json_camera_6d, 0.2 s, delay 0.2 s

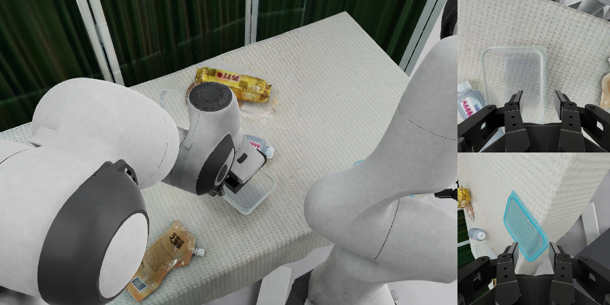R 491 77 1051, -71 12 69, 51 76 39, 40. L -4 67 1003, 8 48 87, -68 67 -31, 40. Camera 981, 0 -55 -83
{"right": {"position": [0.491, 0.077, 1.051], "rotation": [0.484, -0.636, 0.601, 0.512, 0.763, 0.395], "gripper": 0.040}, "left": {"position": [-0.004, 0.067, 1.003], "rotation": [0.730, 0.569, -0.377, -0.679, 0.667, -0.308], "gripper": 0.040}}

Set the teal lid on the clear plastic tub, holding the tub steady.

{"right": {"position": [0.495, 0.103, 1.066], "rotation": [0.371, -0.773, 0.515, 0.528, 0.632, 0.568], "gripper": 0.040}, "left": {"position": [-0.009, 0.068, 1.001], "rotation": [0.717, 0.580, -0.386, -0.694, 0.646, -0.317], "gripper": 0.040}}
